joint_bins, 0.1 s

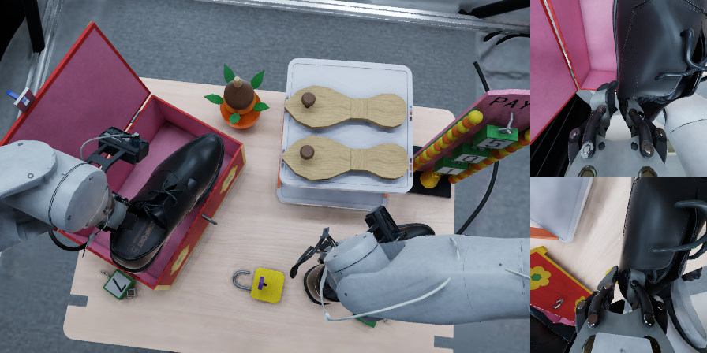R joints 21 -64 -51 -120 134 17 -41, 284 -117 104, 13 6 -99, -75 -64 -14, 7. L joints -19 -25 24 -124 -10 39 -68, 308 248 230, 0 0 -100, -27 -96 0, 6. Camera 230 0 943, 24 3 -97, 12 -99 0

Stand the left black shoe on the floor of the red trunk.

128 128 128 128 128 128 128 0 128 127 128 129 128 128 127 0
